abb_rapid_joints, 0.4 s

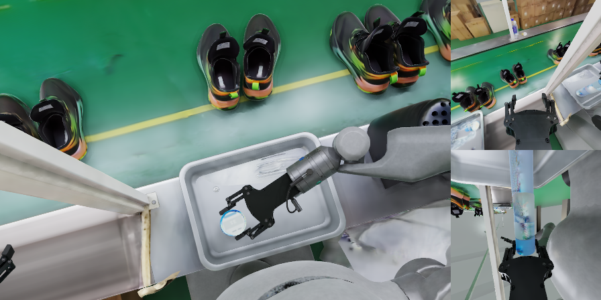R joints 106 62 -131 -128 -111 14 -38, 196 25 216, -27 93 -26, -96 -28 0, 49. L joints 69 47 -106 -123 -55 58 -63, 262 422 340, 76 -30 -58, -38 -92 -3, 70. Camera 180 50 942, 21 -6 -98, -29 -96 0
T_ROB_R: MoveAbsJ [105.8,62.3,-130.6,-128.3,-110.6,13.9,-37.6], vmax, fine, tool0;
T_ROB_R: g_MoveTo 48.6;
T_ROB_L: MoveAbsJ [68.8,47.0,-106.1,-122.7,-55.1,58.2,-63.4], vmax, fine, tool0;
T_ROB_L: g_MoveTo 70.4;

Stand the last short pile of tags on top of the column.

T_ROB_R: MoveAbsJ [102.2,62.9,-127.8,-127.9,-112.1,13.1,-37.7], vmax, fine, tool0;
T_ROB_R: g_MoveTo 31.7;
